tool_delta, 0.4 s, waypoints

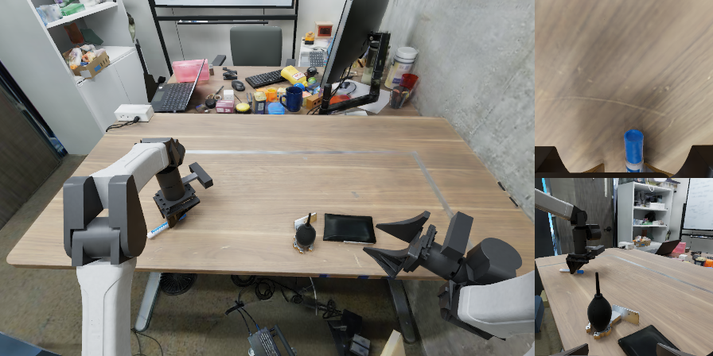R 248 521 300, -79 0 61, 61 0 79, 74. L -296 621 421, -3 100 -1, 64 1 -77, 43. Camera 633, 0 72 69, 100 0 0

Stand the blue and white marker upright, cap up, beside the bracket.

R500500500500500500500 L493503499499495501501
